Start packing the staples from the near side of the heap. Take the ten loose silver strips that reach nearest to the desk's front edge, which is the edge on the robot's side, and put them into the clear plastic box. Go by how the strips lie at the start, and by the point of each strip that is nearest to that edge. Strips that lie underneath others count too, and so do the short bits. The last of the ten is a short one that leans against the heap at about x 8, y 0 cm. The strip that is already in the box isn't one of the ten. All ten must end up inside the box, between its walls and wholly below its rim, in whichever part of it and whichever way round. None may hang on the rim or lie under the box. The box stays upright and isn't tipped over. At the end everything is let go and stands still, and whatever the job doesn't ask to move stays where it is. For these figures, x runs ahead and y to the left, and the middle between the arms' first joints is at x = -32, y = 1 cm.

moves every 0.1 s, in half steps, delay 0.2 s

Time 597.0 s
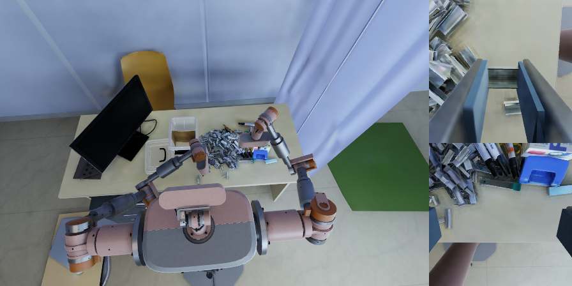C560 R539758392500598518600499506077e587746359 L480792377517599498504497400018e405752338

L473474536496466500490
L475474534494466500490
L475472534494464500490e480474527
L475474534494464500490e472468532
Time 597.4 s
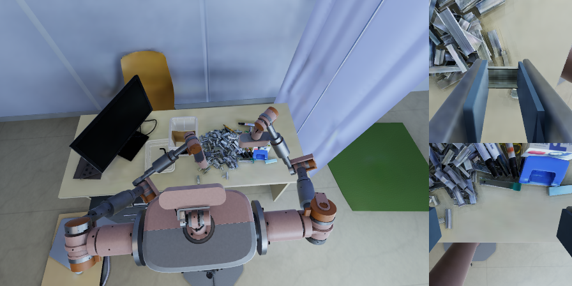C560 R539758392500598518600499506077e587746359 L475786385518598498531493405018e402748342

L473474536496466502490
L475476534496464502490
L475476534494464500490e478470524
L475476534494464500490e470464530
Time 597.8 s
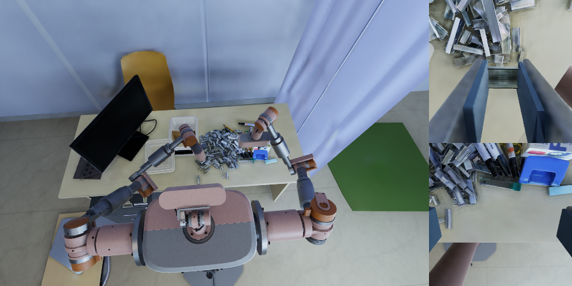C560 R539758392500598518600499506077e587746359 L470781391518598499555489417018e399743347

L475474534496466502490
L475474534496466502490
L475474534496464500490e476466522
L475474534494464500490e468460526
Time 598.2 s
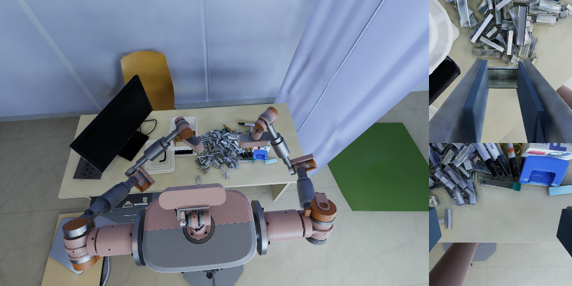C560 R539758392500598518600499506077e587746359 L465776398518598499576486436018e395738351

L473474534494466500490
L473474536496464500490
L475472534496464502490e481464519
L475472534494464502490e476456522
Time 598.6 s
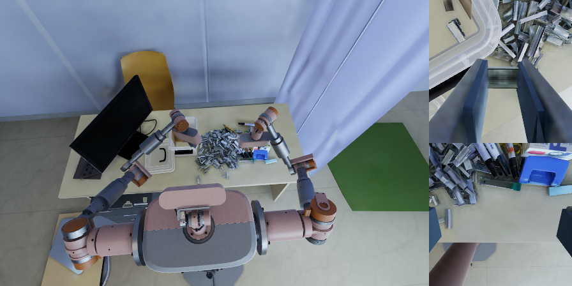C560 R539758392500598518600499506077e587746359 L461772404518598500589484456018e392732355

L471472538496466500490
L471472538496464500490
L476476532496468500490
L482478527496476500490e487464515
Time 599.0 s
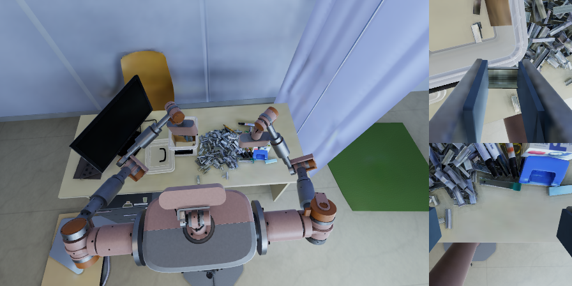C560 R539758392500598518600499506077e587746359 L455766412518598500598483486018e389724359

L487484519498484502490e483466513
L489490513500490502490
L495496508
hold
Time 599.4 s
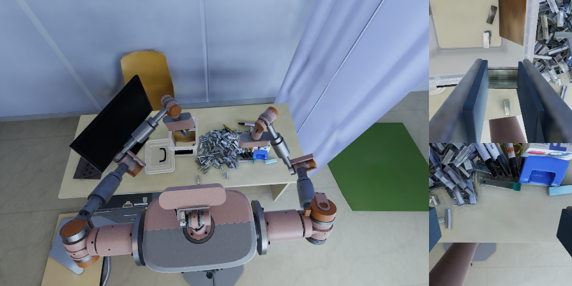C560 R539758392500598518600499506077e587746359 L451761417517599501599483503018e387719361

hold
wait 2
L503548508500500498490e505526490
L507662517498498496490e519582465
L504750504498498500490e530622440
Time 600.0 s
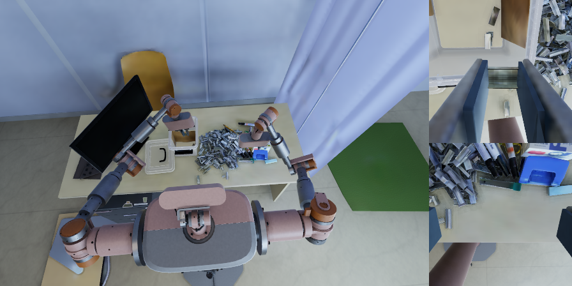C560 R539758392500598518600499506077e587746359 L451762418517599501599483505018e387719361

L497724482e528604442
L499608480e512550471
L500522494
hold
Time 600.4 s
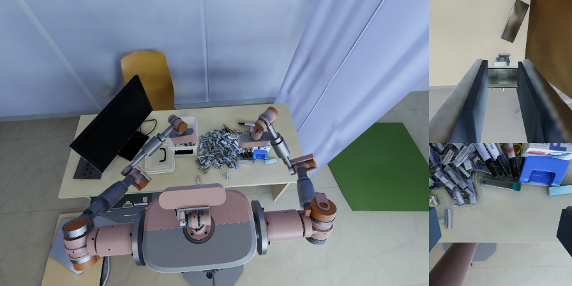C560 R539758392500598518600499506077e587746359 L451802419517599500598483506018e391737352

hold
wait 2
L500500500500504500514
L502500502500504500510
L502488502
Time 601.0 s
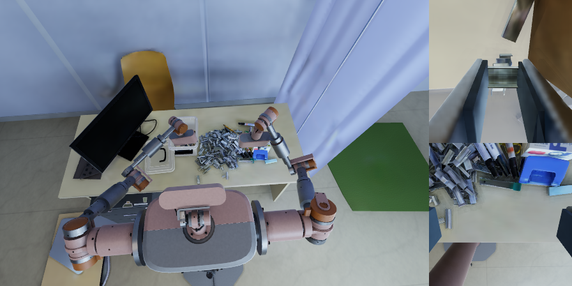C560 R539758392500598518600499506077e587746359 L451803419517598500598483505021e392738351

L500476500e481478515
L500446500e474464524
L498422502
L502404500
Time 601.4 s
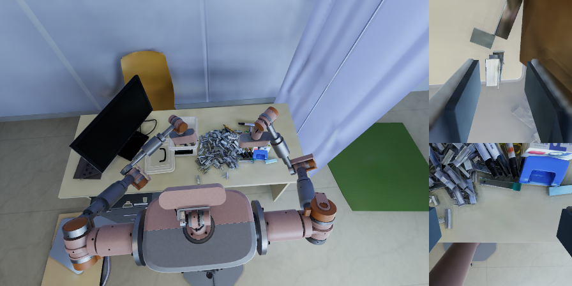C560 R539758392500598518600499506077e587746359 L452799418518598500598482504029e391736353

L508394497502504500500
L532408476508514499500e489464519
L553424456510522497500e491476511
L558440450512524497500
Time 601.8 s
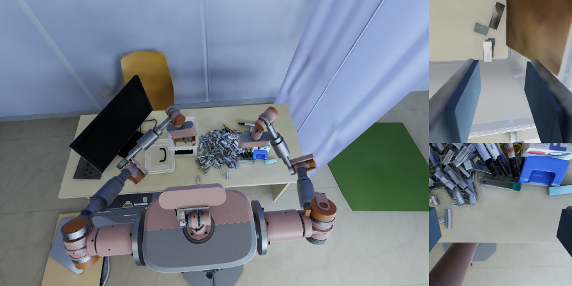C560 R539758392500598518600499506077e587746359 L453780418518598501598482502028e388729357

L558450452512522497500
L543466463508518499500
L526480478504512500500
L511490489502506500500
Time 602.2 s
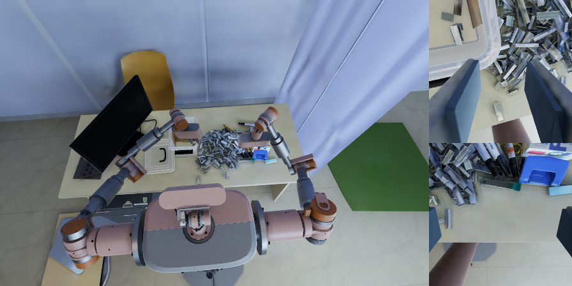C560 R539758392500598518600499506077e587746359 L464767408521598506597480486028e388726358

L504496496
hold
hold
hold
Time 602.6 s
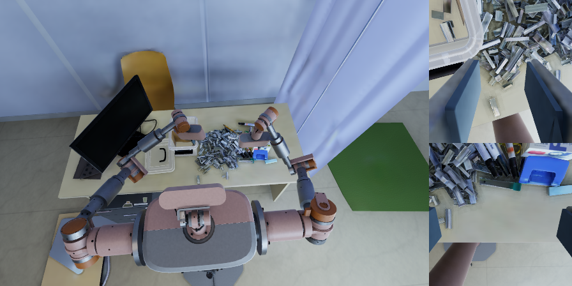C560 R539758392500598518600499506077e587746359 L467765406521598507597480483028e389726358

L502508500500504500500e500504498
L512524495504512498500e503518492
L525544488508522497500e505538482
L536566477510532497500e510554471
L547580467514538497500e515566461
L557586458516544495500e515574453
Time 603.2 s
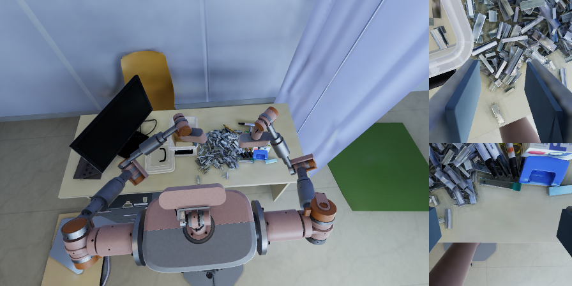C560 R539758392500598518600499506077e587746359 L470772404523597509594481471028e390731355

L566588447519548493500e516578443
L569584439521550491500e517580435
L573576429523552490500e517578429
L574564427523548490500e517572427
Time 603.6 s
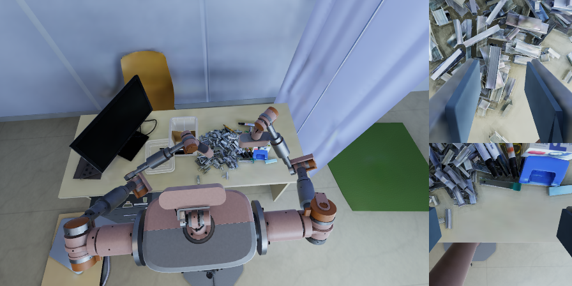C560 R539758392500598518600499506077e587746359 L482789396530594513577484438028e394746345

L569550429523544490500e519562431
L563540430521540491500e517552435
L553528440519532493500e514540445
L539518455515522493500e509530457
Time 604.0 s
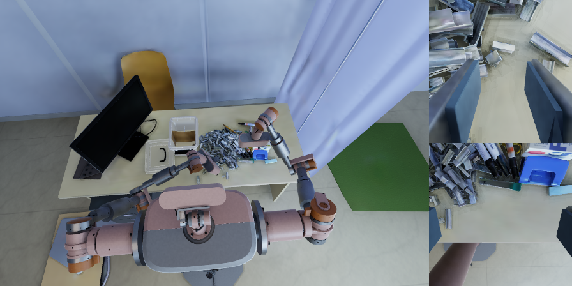C560 R539758392500598518600499506077e587746359 L496801382542589517549493413028e397760332

L522510472508514497500e506518474
L509504489502506498500e505506490
hold
hold
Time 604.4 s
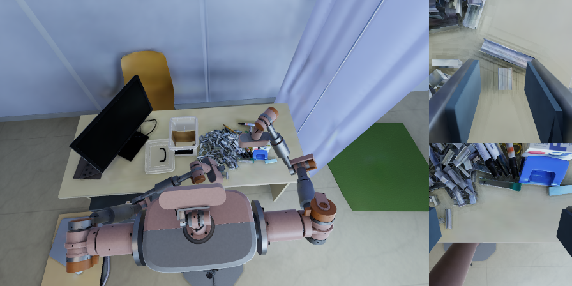C560 R539758392500598518600499506077e587746359 L503804374548586518536500407028e399765324

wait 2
L502506500
L502514500
L502522500
L502528500e518516469
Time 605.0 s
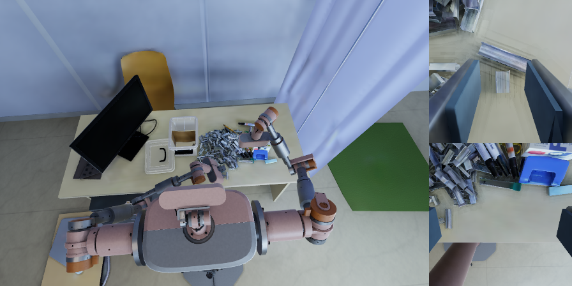C560 R539758392500598518600499506077e587746359 L504804374549586518535500406028e399766323

L502518498e522516470
L502516496
L500518498
L500516500
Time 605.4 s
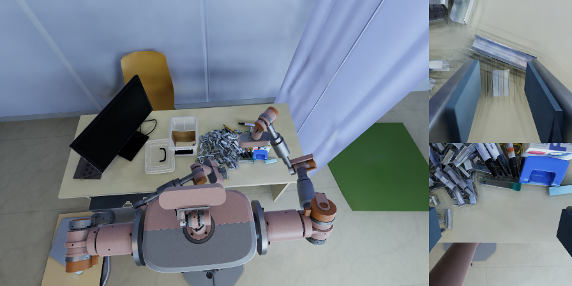C560 R539758392500598518600499506077e587746359 L505809374549586518535500406028e401768319

L500512500
L500506500e511504489
Le511504489
L500500500500498502472
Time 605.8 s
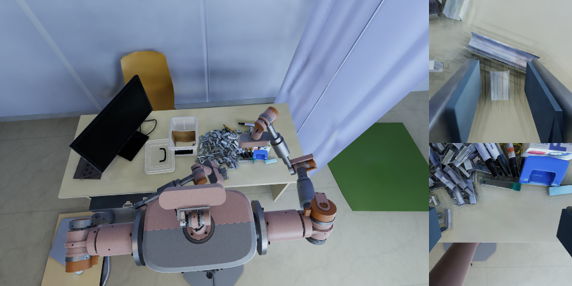C560 R539758392500598518600499506077e587746359 L505811374549585518535500406028e401768318

L500500500500500502472
L502498500500500500490
L500500500500500500490
L500500500500500500490
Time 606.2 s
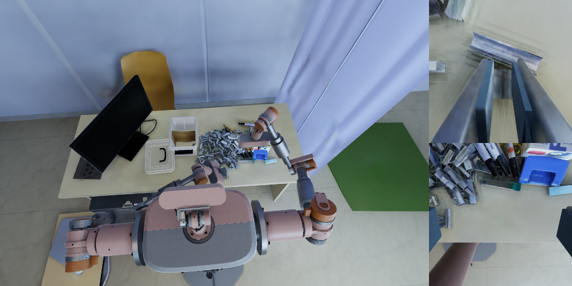C560 R539758392500598518600499506077e587746359 L505811374548586518535500406011e403769317

L500490500
L498480500
L489460511498494500490
L478446520494486502490
L463444535488476501490
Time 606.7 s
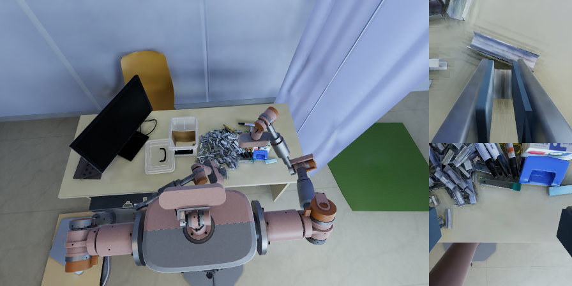C560 R539758392500598518600499506077e587746359 L504809374548586518536500407011e403769317

L453450545484470503490
L448452548484468503490
L450452547484468503490e482468553
L450454547484468503490e473462562
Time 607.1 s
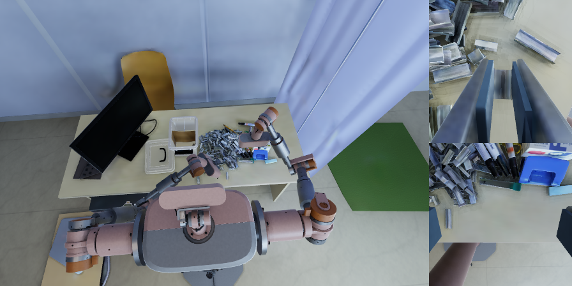C560 R539758392500598518600499506077e587746359 L495799381542589518552492415011e404765322

L446454548486468505490
L446454548484466503490
L448456546484468503490e478456555
L451454545484468503490e467448562
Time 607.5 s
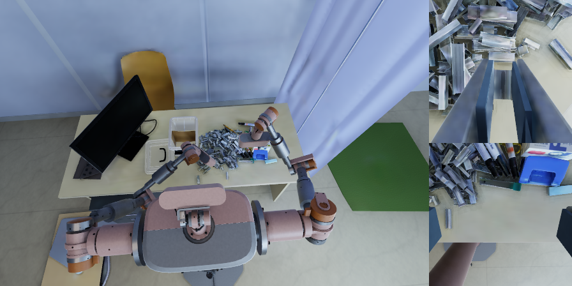C560 R539758392500598518600499506077e587746359 L485790391536592516572484433011e402759332

L446454546486470505490
L448456546484468505490
L448456546484466503490e478444551
L450454547484468503490e466438554
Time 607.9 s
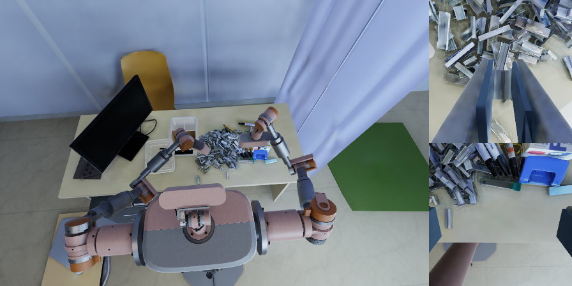C560 R539758392500598518600499506077e587746359 L474780400530595513586479454011e398749342

L446452548484470505491
L446452548484468503491
L448454546484466503491e473432542
L455458539486472503491e465430542
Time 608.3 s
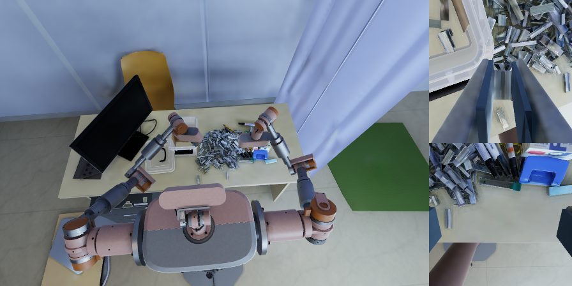C560 R539758392500598518600499506077e587746359 L463771409525596507595477480011e395738351

L457464535490478503491
L470474526492484501491
L483484517494490502491e483464517
L493492508e483476511
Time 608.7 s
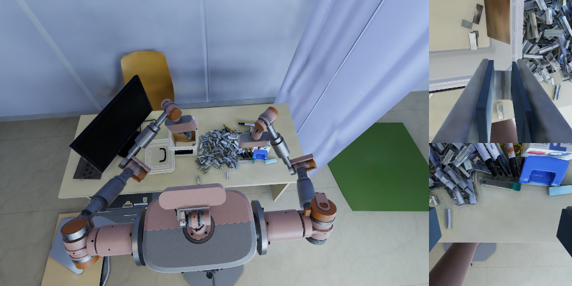C560 R539758392500598518600499506077e587746359 L455764417523597502597477501011e391727358

L496498502
hold
hold
hold
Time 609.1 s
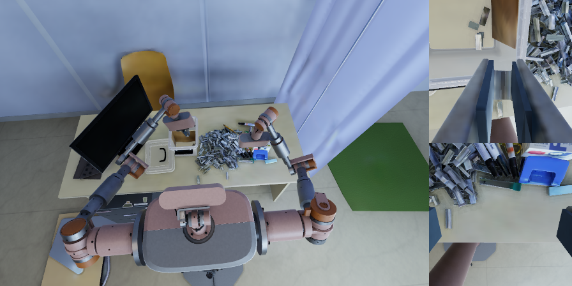C560 R539758392500598518600499506077e587746359 L453762418522598501597478505011e389723359

hold
L503550508500498498491e505526488
L507660515500496496491e517582461
L502748502e525618434
L495716484498498504491e522596439
L495602482e512544471
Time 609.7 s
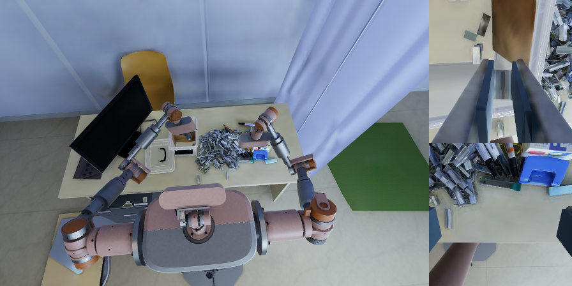C560 R539758392500598518600499506077e587746359 L454782421524597503597476506011e391731355

L500522494
hold
hold
hold
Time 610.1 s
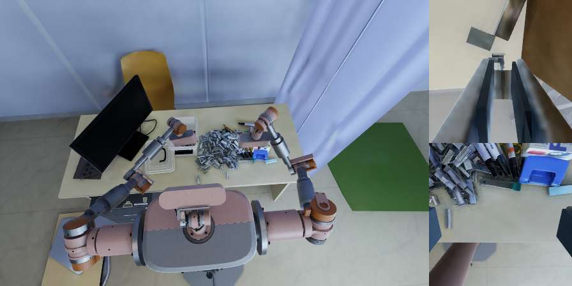C560 R539758392500598518600499506077e587746359 L453804418522598501597478507011e393742348

L502498500500500498514
L502498502500500498510
L500486502
L500472500e473478518
L500440500e466464528
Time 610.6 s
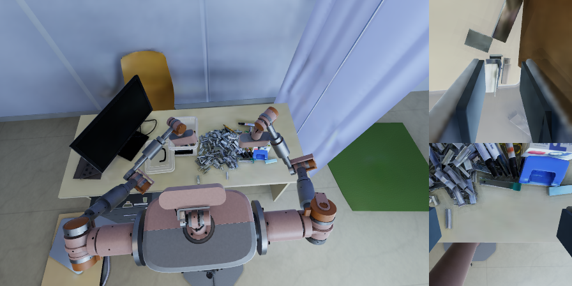C560 R539758392500598518600499506077e587746359 L453803419522597502597477507022e393742348

L496414502
L502398498
L510390495502504498500
L538404475508514497540e486460523
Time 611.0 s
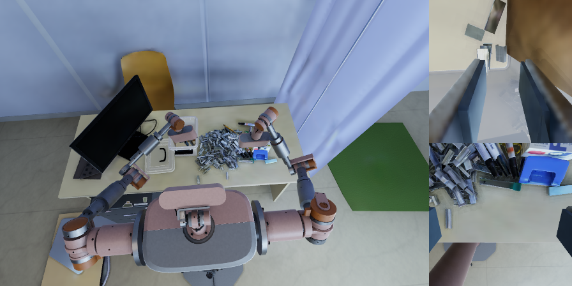C560 R539758392500598518600499506077e587746359 L453792418523597501597477506021e389737352

L563422457510522495540e489470517
L570434445512528495523
L576436441512528495500
L576442443511528493500
